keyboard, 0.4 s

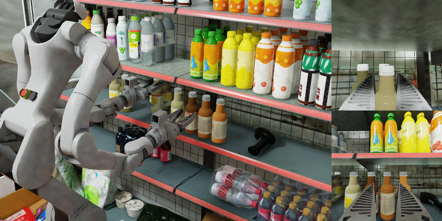R 92 664 1636, 62 -18 76, 77 0 -63, 60. L -39 655 2051, 70 -17 70, 71 0 -71, 60. Camera 822, 0 37 93, 100 0 0

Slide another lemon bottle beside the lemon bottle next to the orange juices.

L> f12
